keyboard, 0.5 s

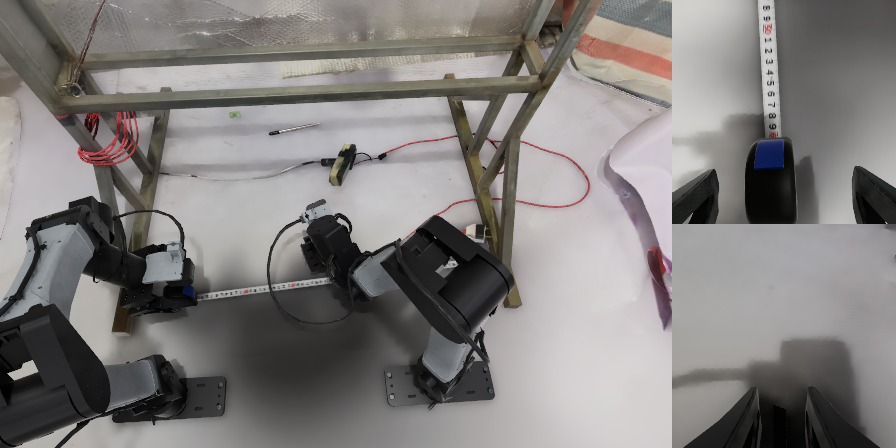R -43 813 408, -36 63 69, 88 -1 47, 28. L -303 741 255, 43 90 1, 11 -4 -99, 74. Camera 826, 0 88 47, 100 0 0

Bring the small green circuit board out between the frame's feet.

R> d29 r70 s15 k2 l1 z32
